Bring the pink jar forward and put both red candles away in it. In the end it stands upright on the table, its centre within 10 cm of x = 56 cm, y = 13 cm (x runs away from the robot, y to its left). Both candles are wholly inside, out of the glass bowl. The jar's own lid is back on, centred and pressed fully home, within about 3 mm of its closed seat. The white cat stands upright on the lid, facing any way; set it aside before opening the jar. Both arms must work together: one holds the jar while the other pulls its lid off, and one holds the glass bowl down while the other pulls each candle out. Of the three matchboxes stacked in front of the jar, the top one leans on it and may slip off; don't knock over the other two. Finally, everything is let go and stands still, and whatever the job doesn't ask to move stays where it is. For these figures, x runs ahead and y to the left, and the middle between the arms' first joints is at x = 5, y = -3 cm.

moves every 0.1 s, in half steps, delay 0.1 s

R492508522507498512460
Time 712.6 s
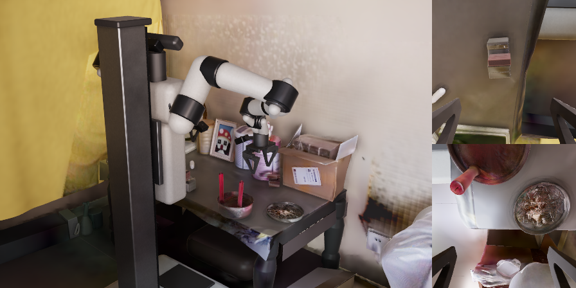C520 R541673663502600498566500575090e548584590 L467671724499600502439501421089e392584716

R479520540514498527460
R475526549516498536460
R467532542515498537477
R470528540514498533494e506522513 L517504476500500500460e525494508
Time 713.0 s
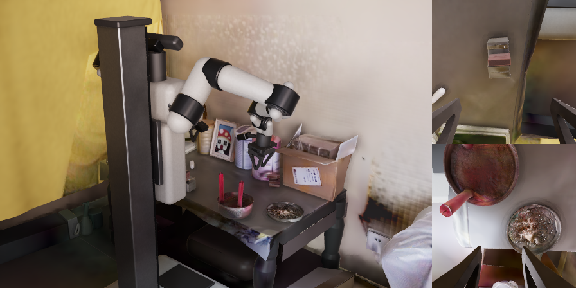C520 R540675672487599508564502577036e549587590 L467671724499600502439501421089e393584716

R469524535511496530500e504520515 L536506453500500500460e546508519
R472520533511496527500 L554502443500504497470
R482508525508498516500 L540498467502504496491
R476520515505498519500 L535502461
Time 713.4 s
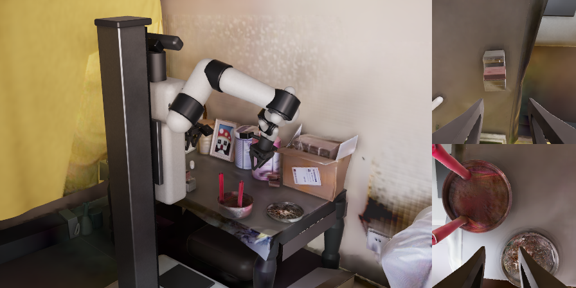C520 R538678679471594516562505578032e550591592 L473673717499600502439500421044e400586719

R471528518505498525500 L538506451
R473530524507498528500 L550510431e569536519
R474520516504498520500 L532508448e549514512
R474524509501496520500 L531506459
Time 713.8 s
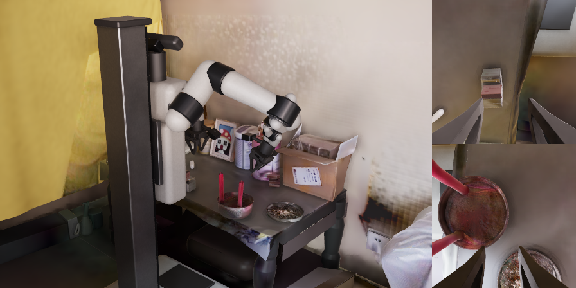C520 R536683683460590520561509579032e551597594 L481674706499600500438500421044e410593722

R472530510502496524500 L539504466
R472538513501498527500 L550508438499504498500
R472526507501498520500 L534508457
R471528508501496520500 L533506461
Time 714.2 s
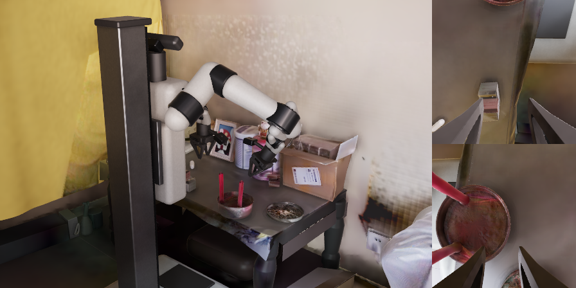C520 R534689686450584520558516580032e551603597 L488675698499600501437501422044e421599724

R472536510500496526500 L537508457e562524496
R471546508499498527500 L549508440496502498500
R468532502498498523500 L540502460
R472522507501496520500 L535498477
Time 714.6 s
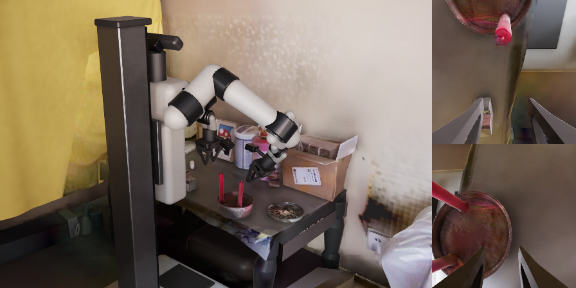C520 R531696687440577519555523580032e550611600 L494677688498600499437499422044e432605723

R479518509501496517500 L527500476
R481522505500498516500 L528500474
R476520502500498516500 L526498479
R480514504500498513500 L520500484
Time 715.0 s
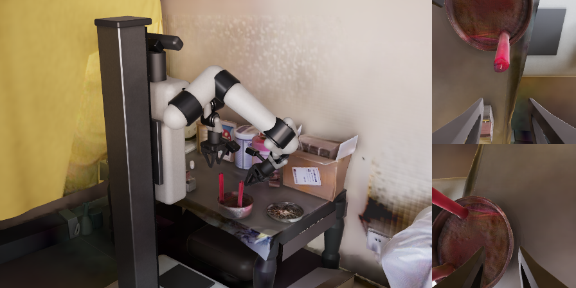C520 R530700688433572518552528581032e549616602 L499677683499600500437499422044e439606721

R481510502500498510500 L516500487
R483508504502498509500 L514500491
R486506501502498509500 L511500491e516482497
R486506501500498510500 L511500491e516474497
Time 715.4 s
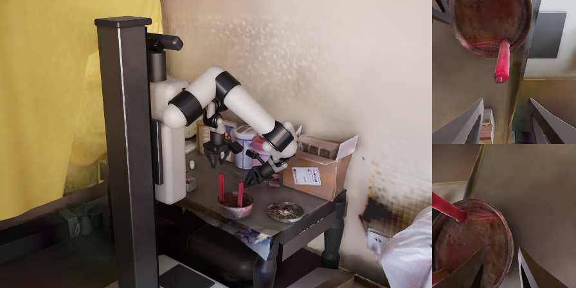C520 R529702689430569518550530581032e548619604 L501677681499600500437499422044e443607720

R486506501501498507500 L509498495
R486506501501498507500 L509498495
R484506500501498507500 L507502492e513472497
R487504500501500507500 L503502497e510470500
